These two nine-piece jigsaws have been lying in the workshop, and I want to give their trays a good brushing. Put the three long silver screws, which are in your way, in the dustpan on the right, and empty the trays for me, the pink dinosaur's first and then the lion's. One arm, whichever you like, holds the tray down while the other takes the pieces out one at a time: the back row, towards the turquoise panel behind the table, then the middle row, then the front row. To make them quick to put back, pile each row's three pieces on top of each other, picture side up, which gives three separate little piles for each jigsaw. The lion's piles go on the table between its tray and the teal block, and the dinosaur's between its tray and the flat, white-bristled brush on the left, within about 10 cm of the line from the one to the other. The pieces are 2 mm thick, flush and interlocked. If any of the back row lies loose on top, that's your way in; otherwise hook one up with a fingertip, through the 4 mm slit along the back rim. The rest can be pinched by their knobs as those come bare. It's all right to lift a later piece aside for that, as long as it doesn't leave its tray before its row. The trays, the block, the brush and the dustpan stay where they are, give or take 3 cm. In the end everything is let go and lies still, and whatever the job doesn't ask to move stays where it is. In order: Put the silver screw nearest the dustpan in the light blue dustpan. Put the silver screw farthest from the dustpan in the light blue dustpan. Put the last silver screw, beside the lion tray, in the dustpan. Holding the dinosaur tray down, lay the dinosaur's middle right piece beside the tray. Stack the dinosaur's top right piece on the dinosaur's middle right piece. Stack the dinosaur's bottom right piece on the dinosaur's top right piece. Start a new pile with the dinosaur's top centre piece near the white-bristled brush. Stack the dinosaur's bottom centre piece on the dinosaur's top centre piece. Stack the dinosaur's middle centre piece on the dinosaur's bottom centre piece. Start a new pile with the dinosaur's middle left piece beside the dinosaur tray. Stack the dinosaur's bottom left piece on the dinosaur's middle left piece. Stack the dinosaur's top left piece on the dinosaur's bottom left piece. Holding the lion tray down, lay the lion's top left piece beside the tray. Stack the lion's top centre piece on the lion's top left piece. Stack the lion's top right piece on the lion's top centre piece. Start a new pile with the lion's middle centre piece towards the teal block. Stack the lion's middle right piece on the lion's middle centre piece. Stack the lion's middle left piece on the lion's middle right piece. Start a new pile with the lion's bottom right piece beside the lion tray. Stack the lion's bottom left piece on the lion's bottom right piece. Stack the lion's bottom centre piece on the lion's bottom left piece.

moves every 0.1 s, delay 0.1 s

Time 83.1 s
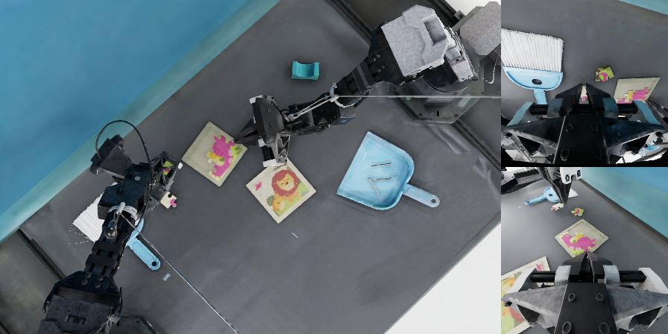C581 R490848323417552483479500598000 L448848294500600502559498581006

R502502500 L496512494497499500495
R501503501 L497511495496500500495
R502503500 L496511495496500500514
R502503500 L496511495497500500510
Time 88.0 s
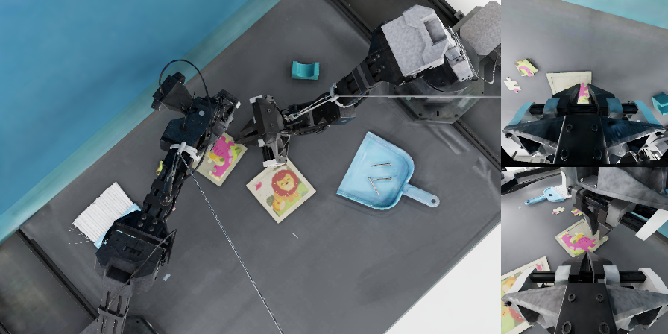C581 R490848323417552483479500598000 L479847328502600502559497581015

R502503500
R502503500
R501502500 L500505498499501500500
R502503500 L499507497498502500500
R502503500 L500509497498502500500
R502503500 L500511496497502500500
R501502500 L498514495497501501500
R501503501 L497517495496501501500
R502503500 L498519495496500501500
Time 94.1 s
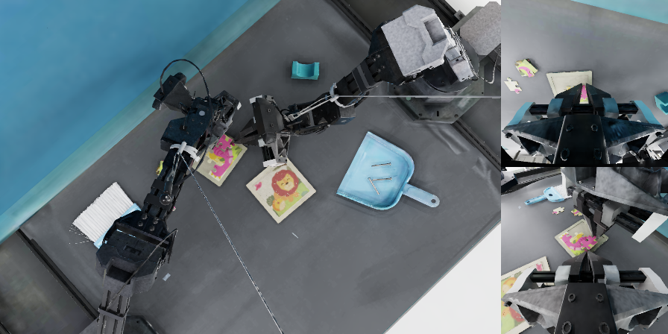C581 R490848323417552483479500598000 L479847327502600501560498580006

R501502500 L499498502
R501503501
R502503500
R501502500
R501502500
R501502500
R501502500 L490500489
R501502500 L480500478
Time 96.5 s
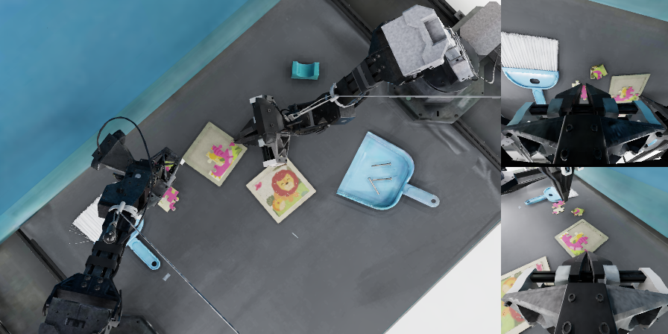C581 R490848323417552483479500598000 L449845296501600505560495580006

R501502500 L490521484495500501495
R501502500 L494517488494500501495
R502503500 L495517488494500501495
R502503500 L495516489494500501514
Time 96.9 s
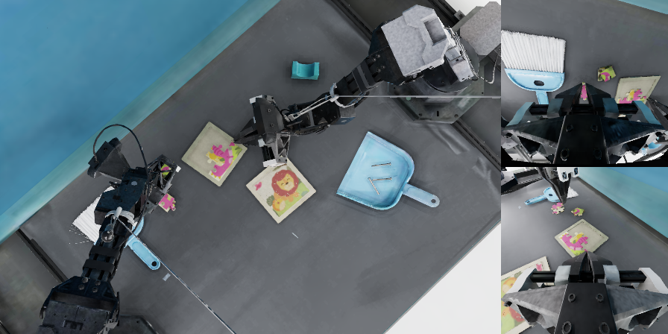C581 R490848323417552483479500598000 L448847294501600505560496580006

R502503500 L495516489494500501511
R502503500 L495516489494500501507
R501502501 L495515490495500501500
R501502500 L495515490495500501500
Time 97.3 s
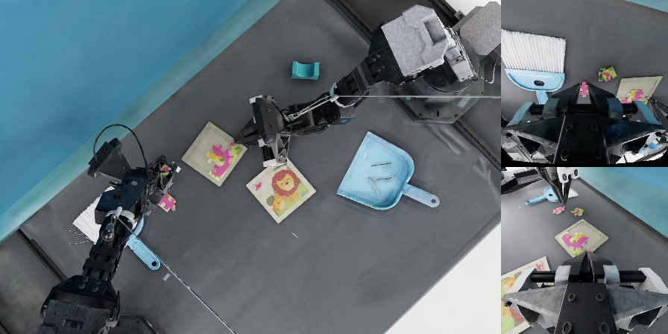C581 R490848323417552483479500598000 L448847294501600504560496580016

R501502500 L496515490495500500500
R501502500 L497504495498501500500
R501502500 L498492502502500499500
R501502500 L511489511503500499509
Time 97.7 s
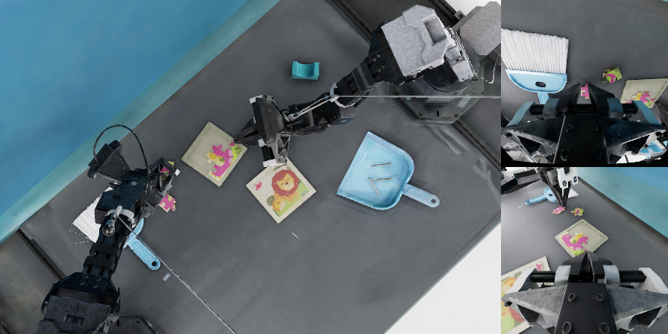C581 R490848323417552483479500598000 L447849293501600501561498580016

R502503500 L524488520502500499509
R502503500 L525490520502500499505
R502503500 L531495520501501500514
R501502500 L534498523500500500513
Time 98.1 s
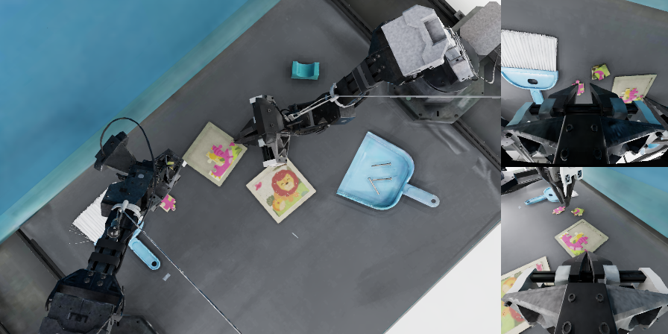C581 R490848323417552483479500598000 L453847298501600503560497580029

R501502500 L537498527500501500508
L530498521
R502503500 L529499521501501499514
R502503501 L531499523501500499513
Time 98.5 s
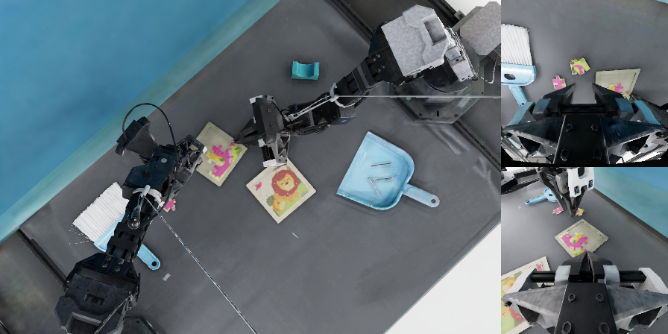C581 R490848323417552483479500598000 L463847306501600502561497579042

R502503500 L532499523501500499508
R502503500 L531498520
R501503501 L522497513
R502503500 L518498511501500500509
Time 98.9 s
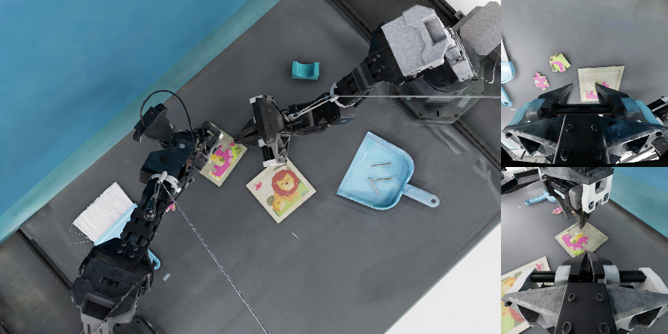C581 R490848323417552483479500598000 L471847312502600502561497579050

R501502500 L517498511501500500509
R501502500 L517497511501501499505
R502503500 L516496510
R501502500 L514496509
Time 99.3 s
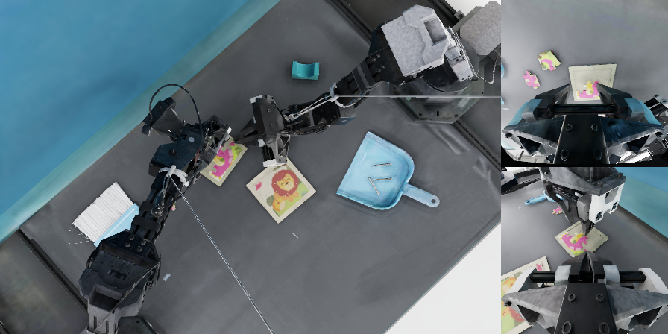C581 R490848323417552483479500598000 L475848315502600502561497579058

R501502500 L513496508
R501502500 L514496507
R501502499 L514497507
R501502500 L513496507
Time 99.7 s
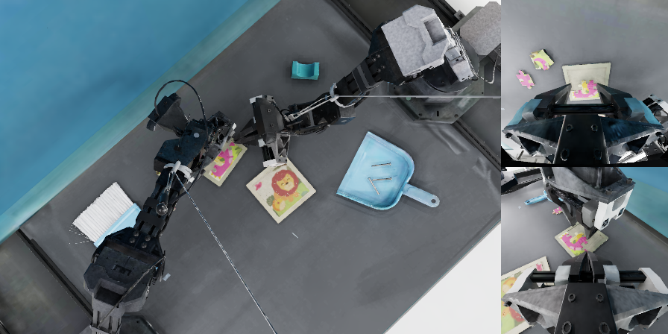C581 R490848323417552483479500598000 L477848317502600502561498579058

R502503500 L510496504
R501502500 L507495503
R502503500 L507495502
L507495502
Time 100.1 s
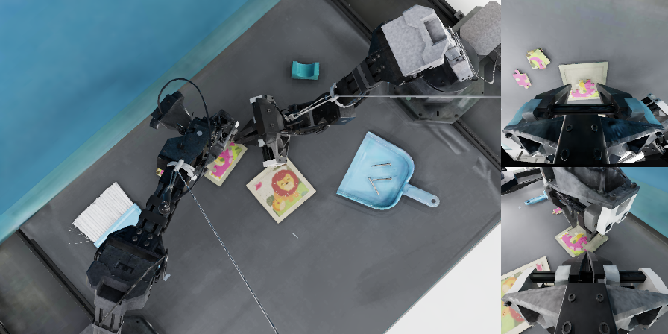C581 R490848323417552483479500598000 L478848317502600502561498579058

R501502500 L507496502
R502503500 L506496502
R502503500 L503498501
R502503500 L501498501
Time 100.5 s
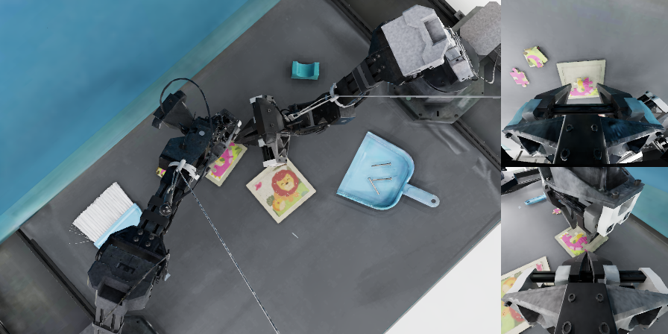C581 R490848323417552483479500598000 L479847318502600503561497579058

R502502500
R501502500
R502503500
R501502500
R501502500
R502503500
R501502500
R502503500
R501502500
R502503500
R501502500
R502504501
R501502500
R502503500
R502503500
R502503500
R502502500
R502503500 L500504499500498501500
R502503500 L500507499499497501500
R501502500 L501507498
R502503500 L500510498
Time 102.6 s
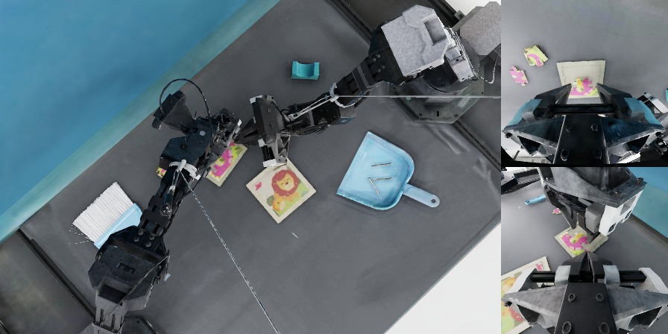C581 R490848323417552483479500598000 L479847318502600503559496580058

R502503500 L500514496497500501500
R501502500 L499515495496500501500
R502503500 L499514495497500501500
R502503500 L499510497
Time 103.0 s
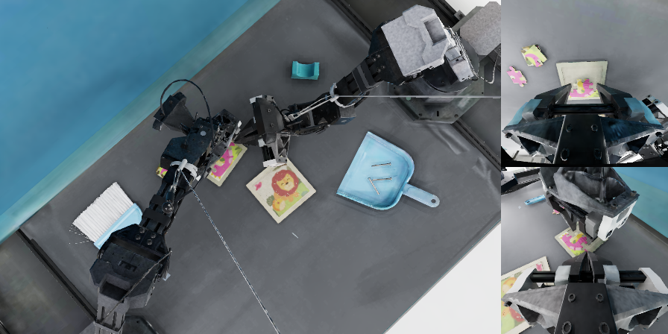C581 R490848323417552483479500598000 L479849317501600501559498581058

R501502500 L499508497
R502503500 L499508497
R501502500 L499508497
R502503500 L499508497
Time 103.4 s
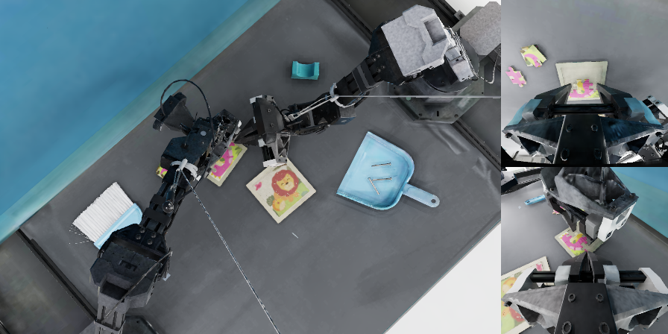C581 R490848323417552483479500598000 L479850318501600501559498581058

R501502501 L499506497
R501502500 L500504498
R502503500 L500504498
R501502500 L499503498
L500503498
R502503500 L500502498
L500502498
R501502500 L500502498
R502503500 L500502498
R502503500 L500502499
R501502500 L500502499
R502503500 L500502498
R501502500 L500502498
L499503498
R501502500 L499502499
R502503500 L500502498
R501502500 L500502498
R501502500 L499502499
R502503500 L499502499499499501481
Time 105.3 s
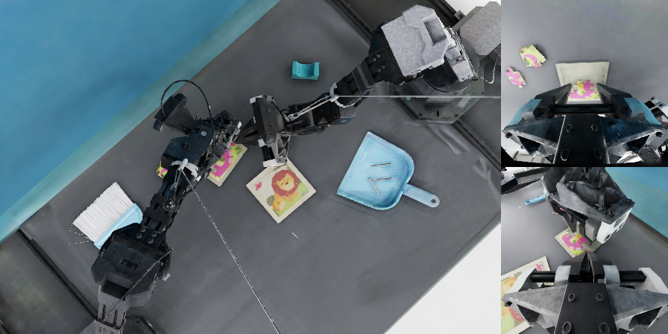C581 R490848323417552483479500598000 L479851317501600501559498581058

R501502501 L500502498499500501481
R501502500 L500502500499500500488
R501502500 L501502500500500500493
R502503500 L502502501500500500493
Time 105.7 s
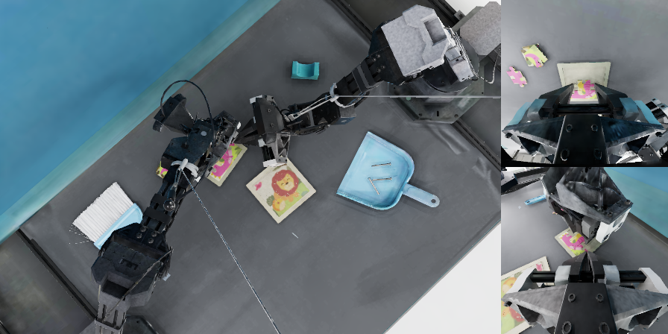C581 R490848323417552483479500598000 L479851317501600500559500581047

R501502500 L501502500500500500493
R501502500 L501500500
R501502500 L501499500
R501502500 L501497500
L502494502501500499490
R501502500 L502492502
R501502500 L502490503502500499490
R501502500 L502486504503500499490
R501502500 L503483505504500498490
R501502500 L502484504503500498490
R502503500 L503483504503500499490
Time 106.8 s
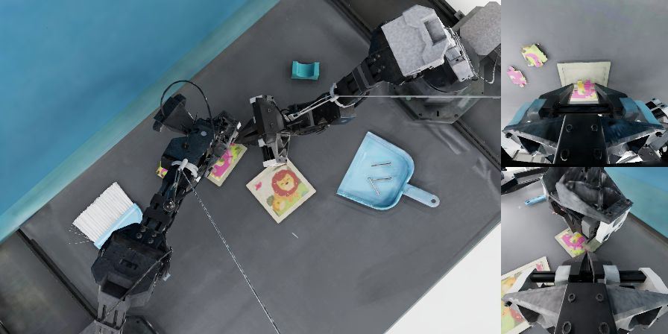C581 R490848323417552483479500598000 L479851317501600500559499581047

R501502500 L501484505503500499490
R501502500 L502484505503500499490
R502503500 L502484506504501499490
R502503500 L502484505504501499490
R501502500 L502488503
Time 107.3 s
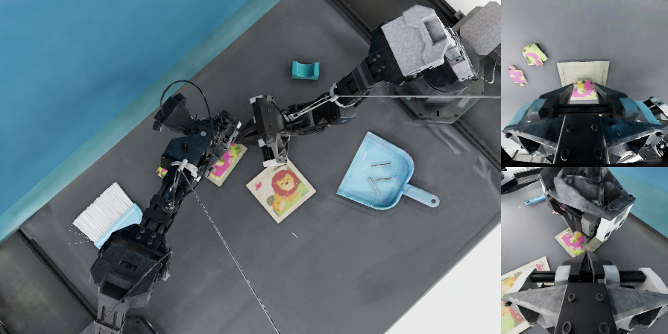C581 R490848323417552483479500598000 L479848317502600502559498581047

R502503500 L500492503
R501502500 L499496503
R502503500
R502503500
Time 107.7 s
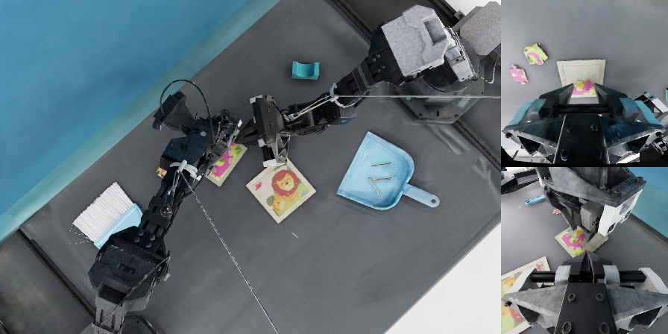C581 R490848323417552483479500598000 L480847318502600503559496581047

hold
R501502501
R501502500
R502503500
R502502500 L492499491
R501502500 L483499483
R501502501 L474500475
R501502500 L467501472499499500490
R501502500 L467501474
